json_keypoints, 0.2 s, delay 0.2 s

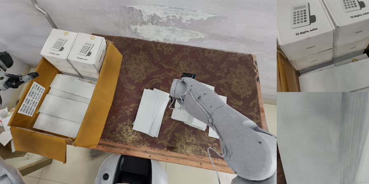R 531 -231 65, 19 -33 -92, -19 -94 29, 120. L 455 453 384, 90 -36 -26, -38 -93 -2, 120. Camera 247 -1 849, 34 6 -94, 16 -99 0
{"right": {"points": [507.7, -191.8, 176.3, 544.0, -165.5, 44.7, 517.9, -296.9, 85.9]}, "left": {"points": [347.5, 495.6, 416.0, 428.7, 387.7, 382.9, 481.4, 517.6, 386.0]}}

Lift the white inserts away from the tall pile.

{"right": {"points": [506.0, -191.3, 148.9, 542.3, -168.5, 16.7, 517.6, -298.9, 61.8]}}
